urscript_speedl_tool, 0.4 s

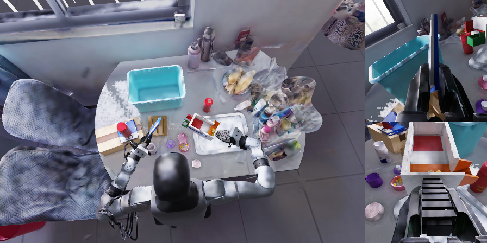R 172 901 297, -84 35 41, 44 2 90, 22. L -158 857 281, 50 -1 87, 79 42 -45, 8. Camera 1068, -1 93 37, 100 1 0

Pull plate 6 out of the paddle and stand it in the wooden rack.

speedl(in_tool([0.000, 0.000, 0.000, 0.00, 0.00, 0.00]), a=5) # right
rq_move(255) # right
speedl(in_tool([-0.031, -0.009, 0.045, 0.18, -0.31, -0.32]), a=5) # left
rq_move(255) # left
